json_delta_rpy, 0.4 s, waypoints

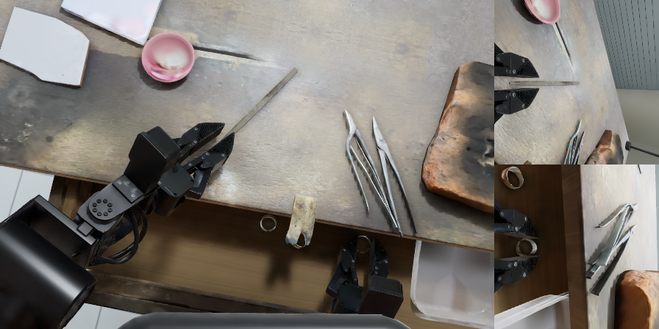R 229 -183 -98, 78 -13 -62, -17 -99 0, 28. L 360 68 32, 65 -52 -55, -63 -78 -1, 16. Camera 157 8 821, 20 2 -98, 10 -100 0

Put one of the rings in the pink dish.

{"right": {"position": {"x": -31.2, "y": 17.8, "z": 51.2}, "rotation": {"roll": 0.3, "pitch": -0.3, "yaw": 0.8}, "grip": 0.01}, "left": {"position": {"x": 5.4, "y": 11.7, "z": 54.0}, "rotation": {"roll": -0.2, "pitch": 0.0, "yaw": -0.6}, "grip": 0.17}}
